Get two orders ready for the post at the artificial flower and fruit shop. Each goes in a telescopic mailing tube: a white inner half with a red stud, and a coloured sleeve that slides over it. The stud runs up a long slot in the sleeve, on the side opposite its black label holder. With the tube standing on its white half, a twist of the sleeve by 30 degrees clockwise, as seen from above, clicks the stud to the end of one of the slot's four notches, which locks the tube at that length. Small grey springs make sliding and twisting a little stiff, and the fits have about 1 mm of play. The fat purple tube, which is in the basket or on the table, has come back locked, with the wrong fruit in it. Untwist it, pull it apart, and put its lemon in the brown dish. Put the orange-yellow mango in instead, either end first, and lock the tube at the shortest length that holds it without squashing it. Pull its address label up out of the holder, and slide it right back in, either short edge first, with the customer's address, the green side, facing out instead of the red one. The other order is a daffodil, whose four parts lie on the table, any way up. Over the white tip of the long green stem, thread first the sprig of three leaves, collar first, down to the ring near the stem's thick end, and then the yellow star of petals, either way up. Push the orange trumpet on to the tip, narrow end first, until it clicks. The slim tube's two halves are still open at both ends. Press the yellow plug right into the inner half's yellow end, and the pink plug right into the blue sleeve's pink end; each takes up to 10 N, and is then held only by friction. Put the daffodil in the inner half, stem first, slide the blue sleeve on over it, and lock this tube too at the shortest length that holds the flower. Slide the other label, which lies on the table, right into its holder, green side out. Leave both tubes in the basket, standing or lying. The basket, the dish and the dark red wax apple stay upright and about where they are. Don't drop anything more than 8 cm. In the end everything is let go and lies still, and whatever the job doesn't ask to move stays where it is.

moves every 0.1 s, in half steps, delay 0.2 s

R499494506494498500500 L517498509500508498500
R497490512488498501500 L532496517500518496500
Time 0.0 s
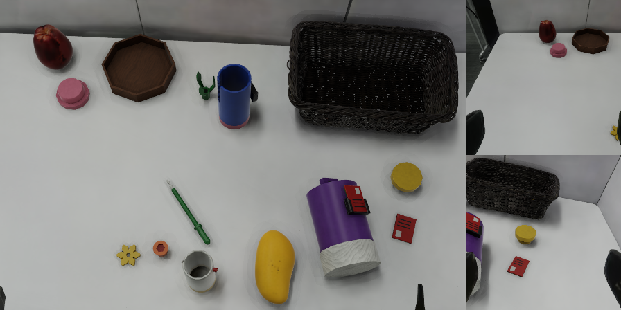C565 R573692288510526596598478496100 L413673282498544590600503501100

R496482524480498504500 L548498524497526492500
R495474533478496502500 L559498529497532490500
R496474547476496502491 L562504525497532488500
R495476557474494502490 L562506521497532488500
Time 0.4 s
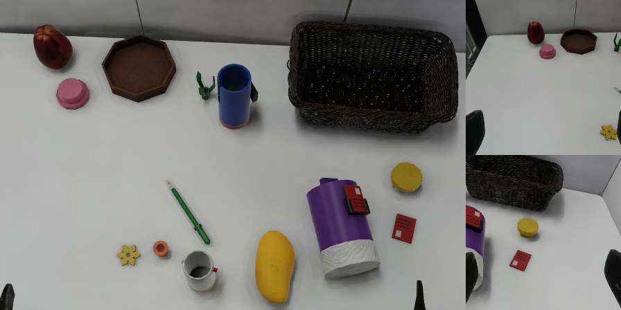C565 R572691290508537593598480499100 L419672285509545589600500490100

R498484570472494504488 L561508515497530486500
R499490580470494504493 L563510511497530486500
R501502586472494506490 L565512507495530484493
R505512588474496506493 L568514502495532484493
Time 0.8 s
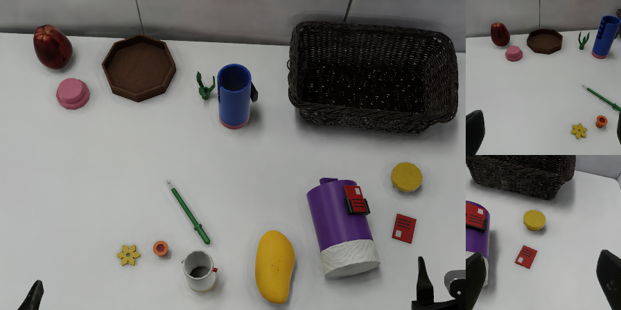C565 R571690300504554584598483506085 L428674287526545585596494474100

R508512568480498504500 L554512502497526486500
R509520565482500503494 L556512497497526484495
R512530569482500503494 L560512495495528482495
R510532569482498503500 L560512495495528482500
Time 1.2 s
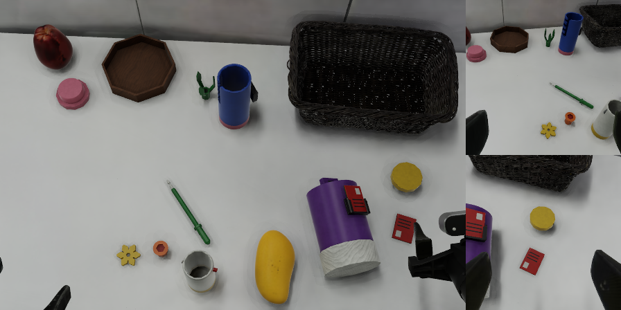C565 R572693312500566575599487511076 L437676287542545579591486460092

R512538569482500503500 L560510493494526480495
R512544569482500503500 L560506493494526480495
R513548565482500503500 L558504493494524480500
R511554561484500503500 L558502493494522478495
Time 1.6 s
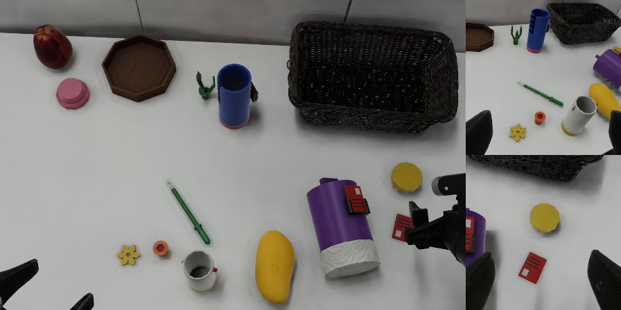C565 R572701322497576565599492513073 L446678286557542570582476448085

R511560559484500503500 L556502493492520479495
R511560555484500503500 L552500494492520481500
R510562553486500503500 L558500499488518479494
R510566553488500505500 L565502505486516477494
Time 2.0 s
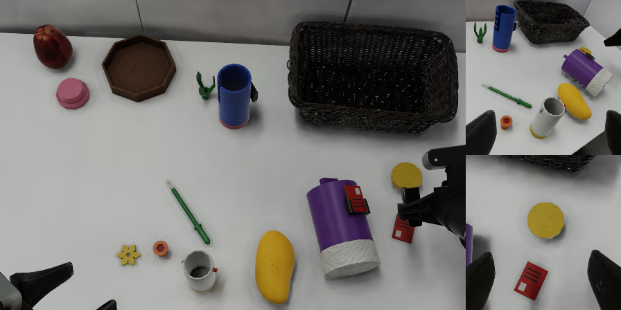C565 R573712331495583555599496515073 L455678284570538561571465439081

R510554543492500503500 L557502505486512479500
R507542536496500502500 L557514515485504485494
R507532532 L564526525479500490494
R506520524 L550524524483498493500
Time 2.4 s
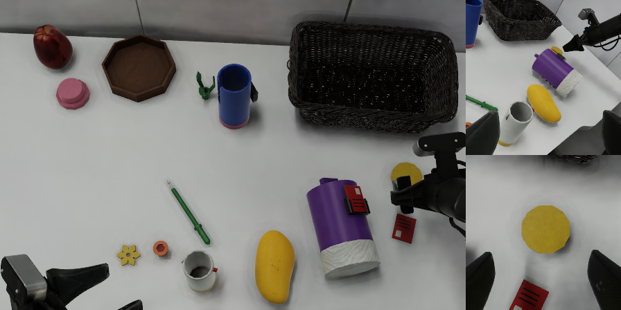C565 R573723337492587549599500516073 L465679285579534551561454436073

R507508517 L544536524484490503500
R507500511 L542554527485488511500
R507496509 L542560527485488517500
R507496509 L536564523490486523500
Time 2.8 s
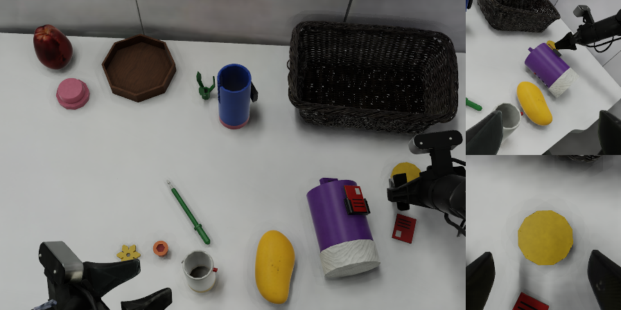C565 R573726339492587549599501516073 L473686289578541548563448442071

R507496509 L532568521494484531500
R507498507 L524560518498486528500
R504500504 L517566515501486534500
L517574511505488538500
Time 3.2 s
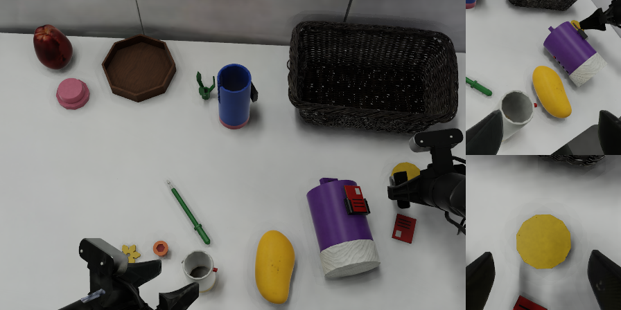C565 R574725340492586550599500515073 L478698292566555551575456451071

L513554507504492530500
L506552505506492530500
L504550502508494529500
L504550502508494529500
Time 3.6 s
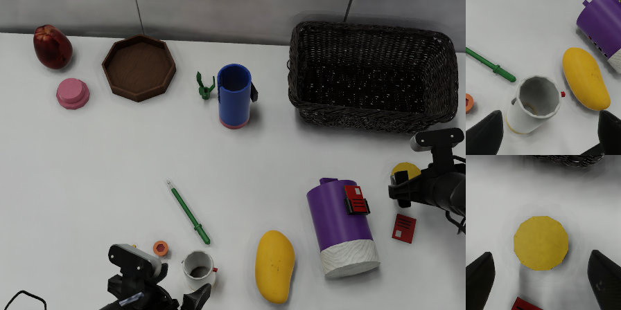C565 R574725340492586550599500515073 L480709293552565555584471455071

L502542502508494525500
L502534504510496521500
L502530502508498519500
L502524502507498515500
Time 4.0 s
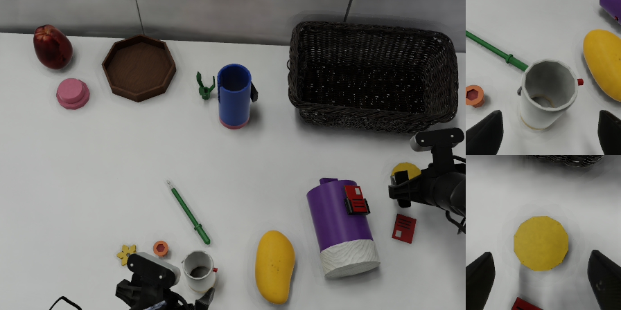C565 R574725340492586550599500515073 L480717294539570560589487456071

L502518500505500512500
L502516502505500508500
L504514504505500508500
L506514505505500508500
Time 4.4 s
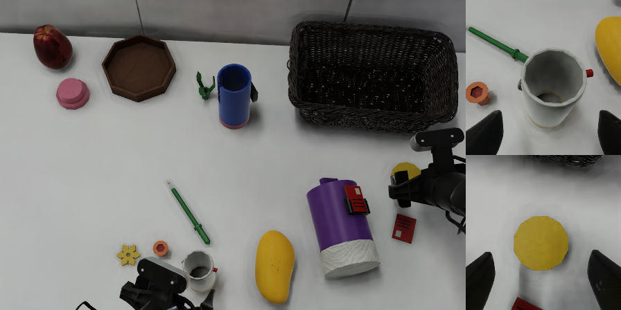C565 R574725340492586550599500515073 L480721294534571562590495457071

L508514505506500505500
L508508503504500504500
L508504501
L508500499
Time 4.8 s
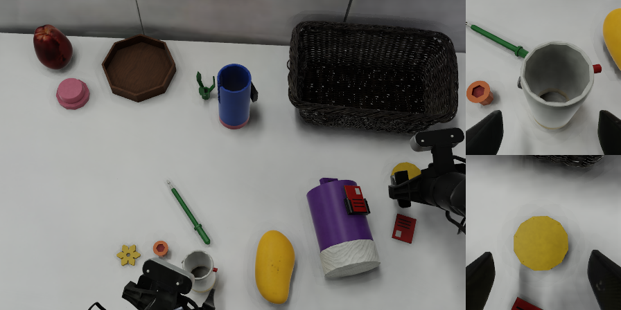C565 R574725340492586550599500515073 L480723295530571563590500457071

L506500500
L506498500
L506498500
L504498500
hold
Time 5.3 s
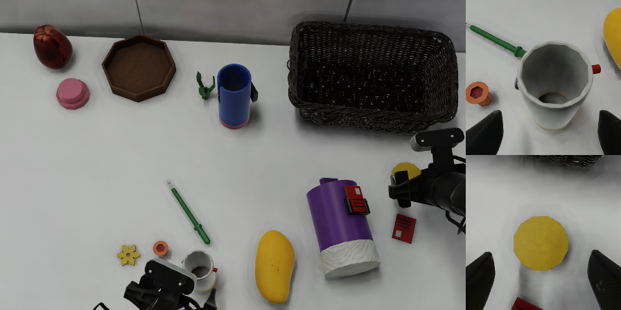C565 R574725340492586550599500515073 L481723295530571563590500457071

hold
hold
R499510510 L507510511
R497520518498500502500 L512520521502500500500
R496522520 L514520523
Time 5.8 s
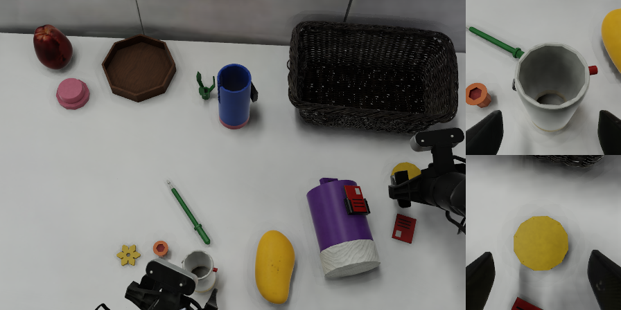C565 R574726340492586550599500515073 L481723295531571564590500457071

R495520516 L510520521
R495518512 L508518519
R497516510 L505518518
R497514508 L503516514
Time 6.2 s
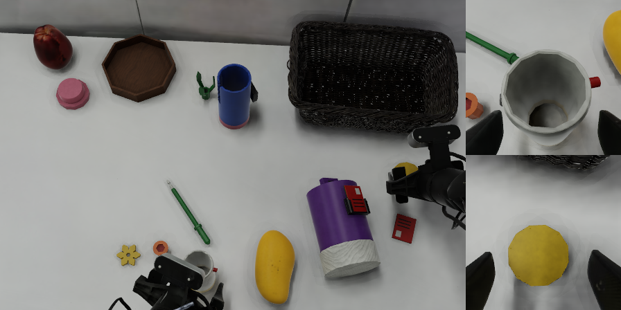C565 R574730343492587549599501514073 L483727299531570565590501457071

R497510506 L501512510
R497510506 L501512510
R497512506 L501514510
R495512506 L501516510
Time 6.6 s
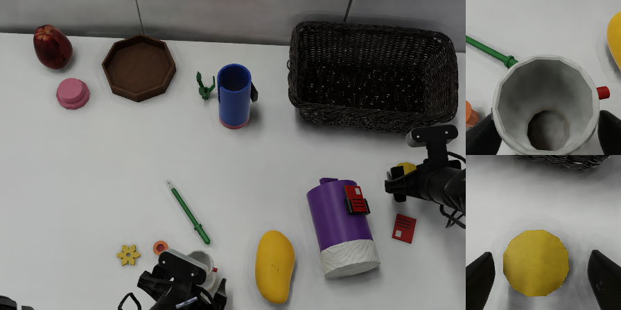C565 R574732344492587549599501514073 L484729300531570565590501456071

R496508504 L500512506
R494504502 L498506504
R494500500 L496502502
R494500500 L496502502
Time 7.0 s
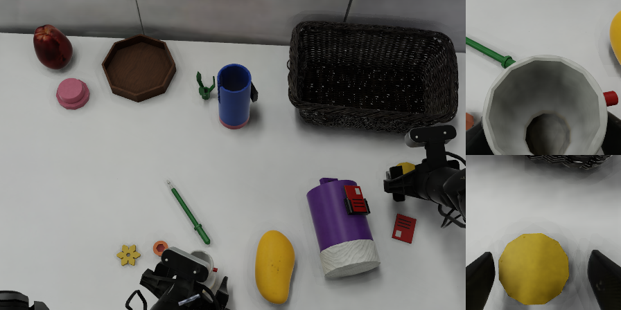C565 R575733345492587549599501514073 L485731301531570565590500456071

R494500500 L496502502
R494500500 L496502502
R496500500500498498466 L496502502498498500466
R496500500500498498466 L498502500498500500466
R498500500500500500481 L500502498498500500481
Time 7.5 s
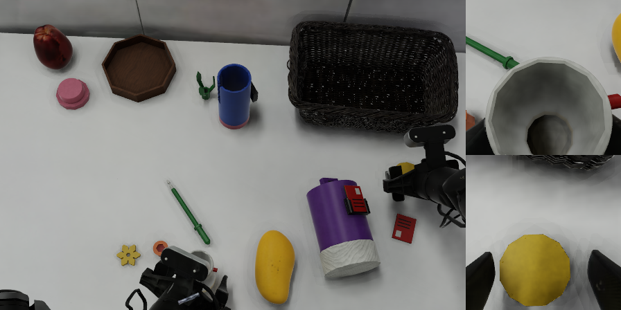C565 R574733345492587549599501514059 L484731302530570565590501457056

R500500498500500500489 L500502498498500500491
R500500498500500500489 L500502498498500500491
R500500498500500500489 L500502498498500500491
hold
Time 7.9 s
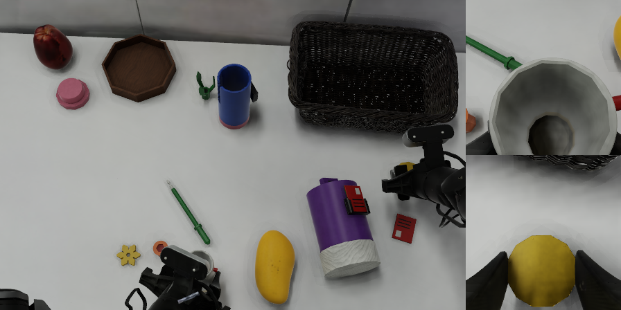C565 R574733345492587549599501515051 L484731302530570565590500457047

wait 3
R500482500 L500486498
R498464500 L500470500
R494444500500502504490 L500456500
R488430501500502506490 L498446504
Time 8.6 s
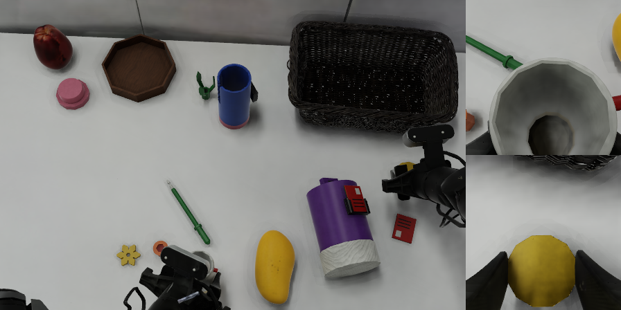C565 R574732345493587549599500514051 L484730301531572563590500456047

R464428505499508518490 L499436510505494490490
R442432505498514528490 L501430514506490481490
R422436504495518537490 L502426522508482471490
R410438503493518543490 L500424528509478465490
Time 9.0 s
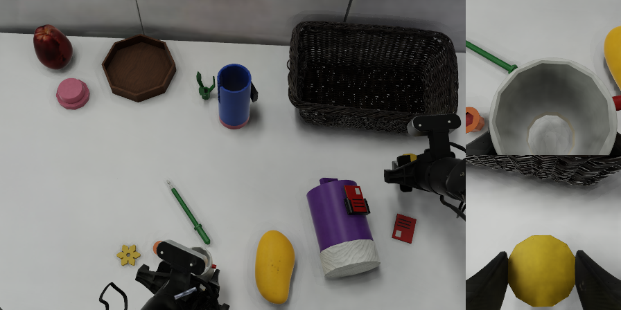C565 R570722346488586549599508510051 L484721302533570563591495458047

R410440503494518545490 L497426532509474461490
R414442501493516543490 L493426535511474461490
R432454500495512535490 L490440529512478471490
R432454498495510535490 L488442527512480471490
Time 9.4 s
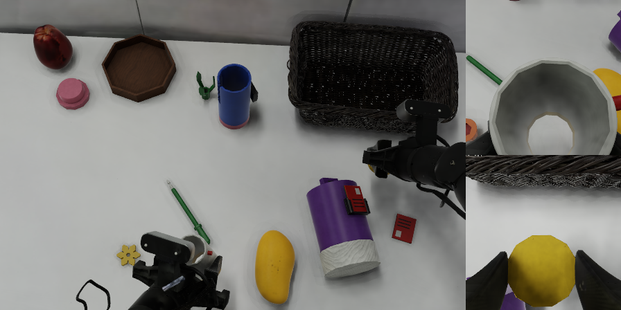C565 R556714347474584548596529500051 L486711304539562568592477469047

R427450496493508537490 L486442527511480469490
R436452497495506533490 L486446525510482473490
R425444492491506535490 L484440527509480469490
R415438489489506541490 L482432528511478463490
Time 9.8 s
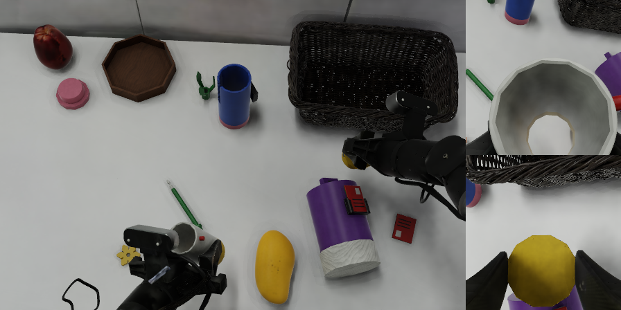C565 R545709346462580547589546493051 L485703307542554573590462477047

R404430484486506545490 L480424530510476455490
R400426480484504549490 L478420528512478453490
R402422476482502550490 L476420526512478453490
R403420472482500550490 L474420524510480453490
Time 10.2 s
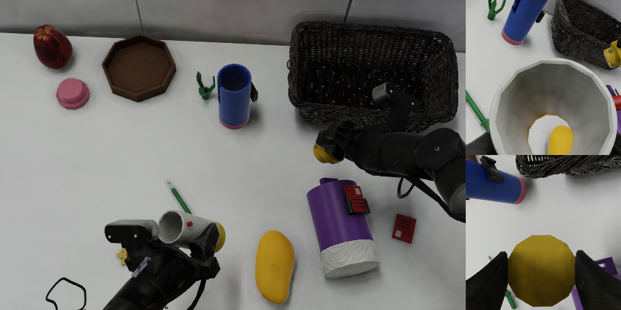C565 R531700345448573544576563485051 L484694310545544578581443485047

R405416468482498548490 L472418522510480453490
R407412464480498548490 L472418520510482453490
R408408459480496546490 L467418519510482451490
R412406457478494546490 L465418515510484451490
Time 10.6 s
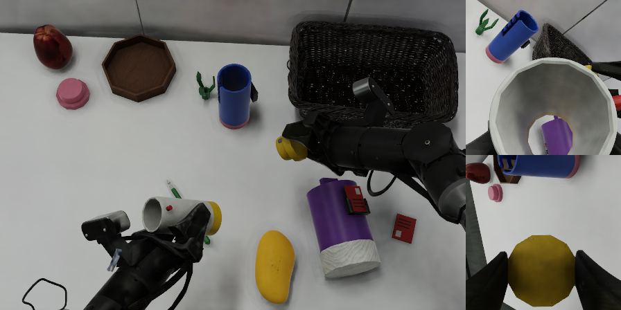C565 R516690341431562538558578477051 L482682312547530583564424491047

R416402453478490546490 L463418513510484451490
R417400449476488546490 L461418511510484451490
R421398442476486546490 L459418509510486451490
R424394436476484544490 L454418508510488449490
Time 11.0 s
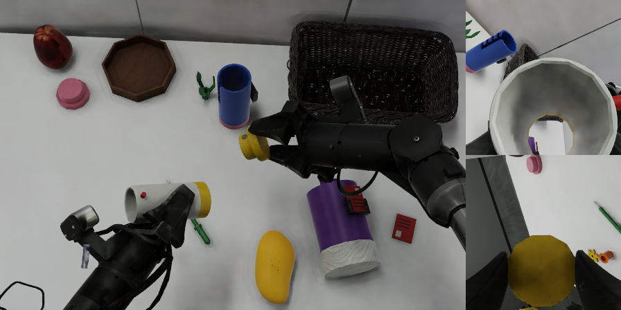C565 R502677335417548529539586467051 L478671314548516586542409494047

R437406443479484538490 L460430505510490457490
R452422452484486529490 L466444505509490467490
R465438461490488523490 L472458504510492475490
R473448466491490517490 L474464504508492481490
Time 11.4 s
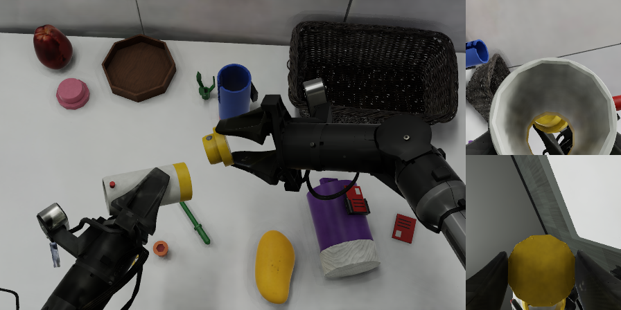C565 R491664327408533519523588458051 L473661314546504589519402495047

R480454472493492515490 L478468502509494485490
R486462477495492512490 L480474502509494489490
R486466479497492510490 L482476503509494491490
R486468479499494508490 L482476503507494491490
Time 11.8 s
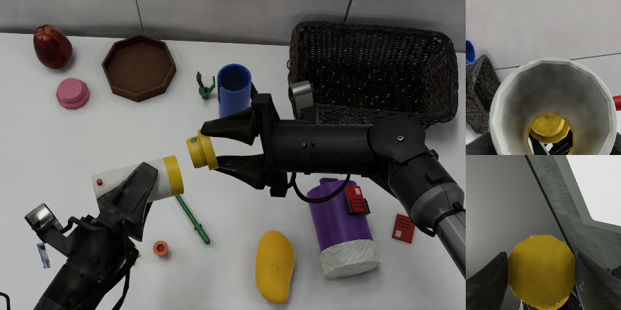C565 R488660325405528516519587455051 L471658314545500589510401494047

R484470479499494508490 L482476501507494491490
R484470479499494508490 L482476501507494491490
R484470481499494508490 L482476503507494489490
R487470485499496508490 L482478503507494491490
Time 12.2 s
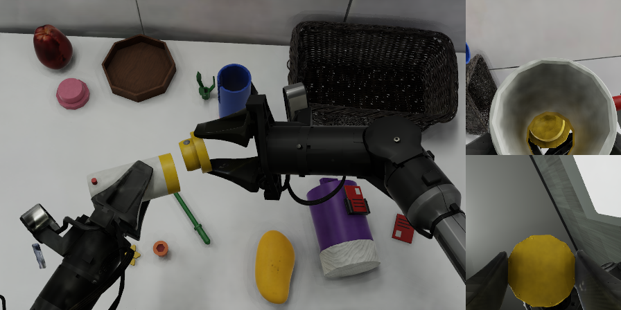C565 R486658323405527514518587454051 L470656314545498589507400494047

R493474489500496506490 L484480503507494493490
R495478490500496506490 L486482503508494495490
R497478492 L488484503508494497490
R499480492 L488484503508494497490
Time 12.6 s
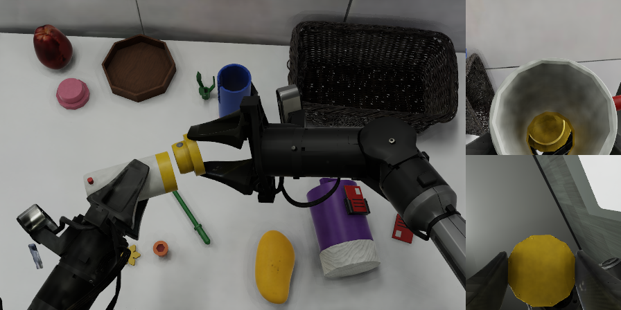C565 R484657322404525513517587453051 L470656314545497589504400494047

R499480492 L488486503508494497490
R499484492 L490488503508496499490
R499488492 L494494500
R500494496
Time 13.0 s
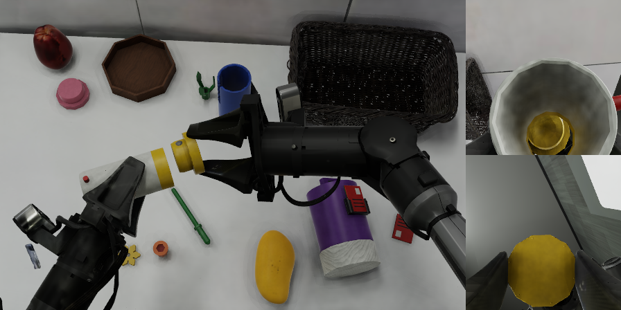C565 R484656321404524512516587454051 L468654315543494590503400492047

hold
hold
hold
hold
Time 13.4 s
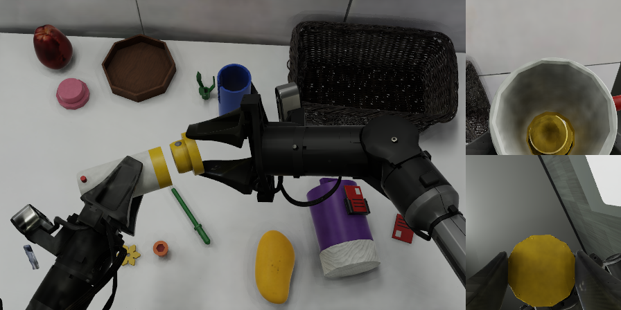C565 R484655321403523511516587454051 L468654314543493590504401490047

R500500494500502500490
R497498488500504500490
R497500488
R498506494
R500512500498506498490
R500514504498506496490
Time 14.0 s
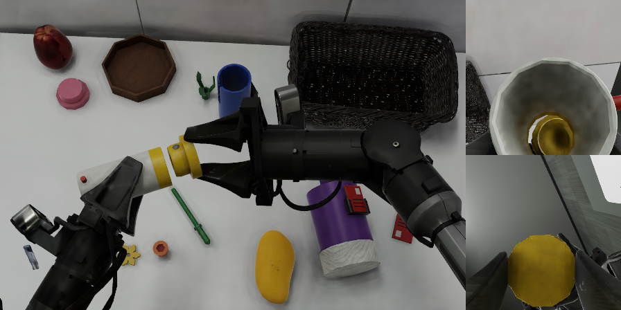C565 R484653319403522512515588455051 L468654314543493590504401490047

R500512504
R500512504
R502510502
R502508500
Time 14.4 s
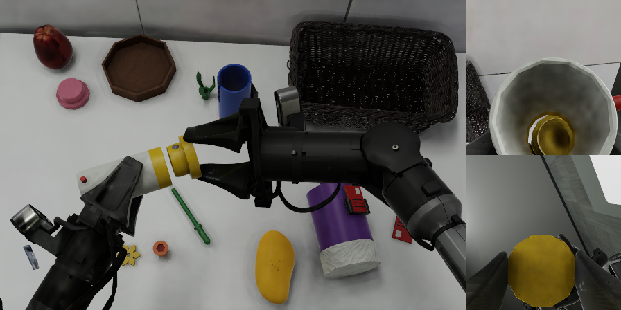C565 R484653319403522513514588454051 L468654314543493590504401490047

R500506500
hold
hold
hold
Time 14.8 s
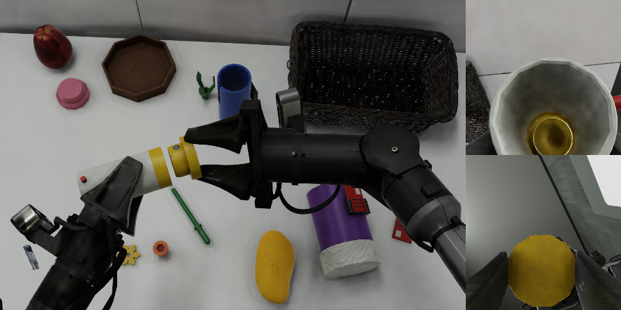C565 R484654319404523514514587454051 L468654314543493590504401490047

R500502500500502498490
R500502500502506496490
R500502500502508496490
R502500500502510496490
R502500500502510496490
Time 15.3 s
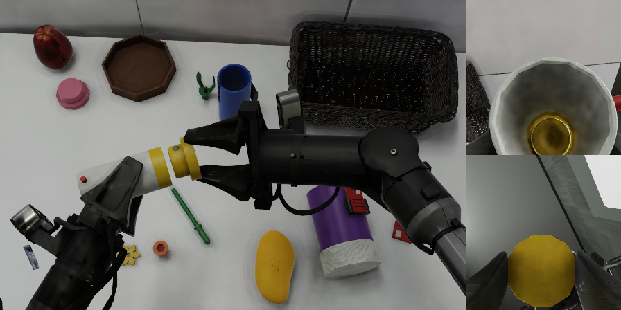C565 R484654319404525516515588454051 L468654314543493590504401490047

R500500500501510494490
R500502502501510494490
R500502502502510496490
R498502500500508496490
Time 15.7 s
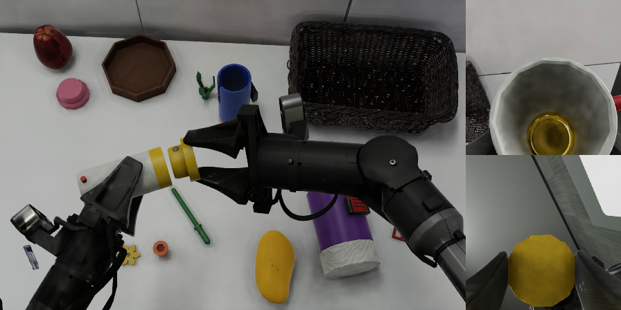C565 R484654319406527522515588454051 L468654314543493590504401490047

R494500499500506498490
R492498497
R492498497
R494498495500498502490
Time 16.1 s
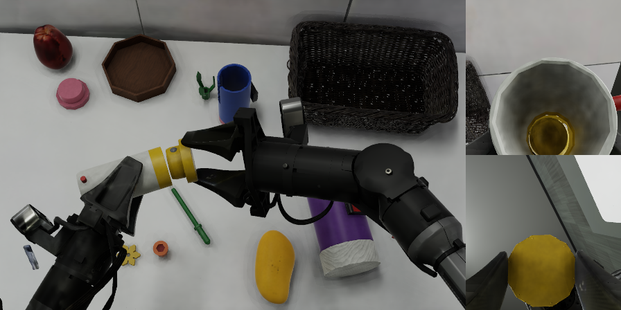C565 R483654318408529525515587454051 L468654314543493590504401490047

R496498494
R496498494500496502490
R496496494500494504490
R494496495500492504490
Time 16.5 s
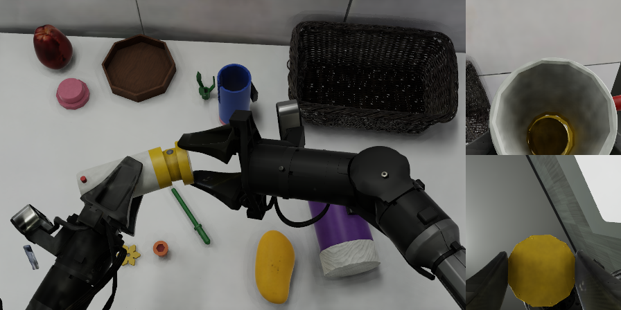C565 R482655318408529525515587454051 L468654314543493590504401490047

R492496497498490504490
R492498497498490504490
R492498497499490506490
R492498499499490506490
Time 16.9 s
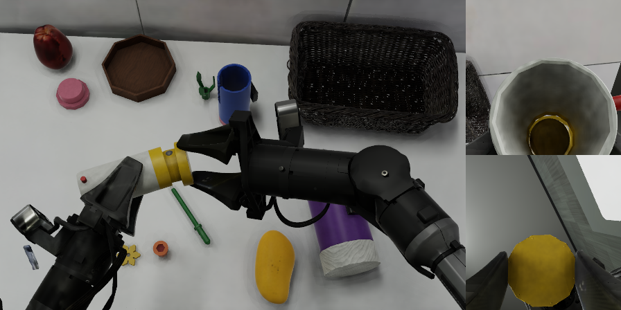C565 R482654318407528523515588454051 L468654314543493590504401490047

R490498499499488506490
R490498499499488506490
R490498499499488506490
R490498499499490506490
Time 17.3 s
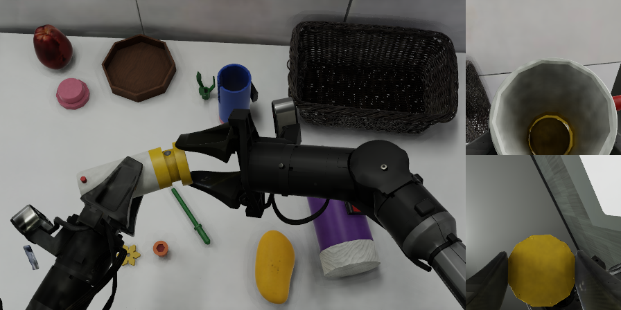C565 R481655318406526520515588454051 L468654314543493590504401490047

R490498499499490506490
R488498497498492504490
R484498495500492504490
R481496488498490504490 L508500497498504500490
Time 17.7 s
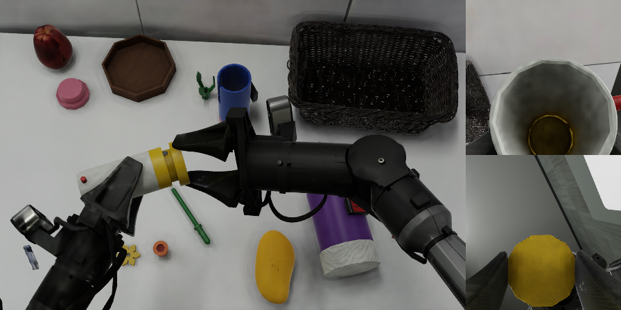C565 R480655318405525517515587454051 L468654314543493590504401490047

R478496478498486504490 L516504495498506502490
R475494470497484506490 L523506492498510504490
R473494462497482506490 L531510487497514506490
R468492456495478506490 L537512485497516508490
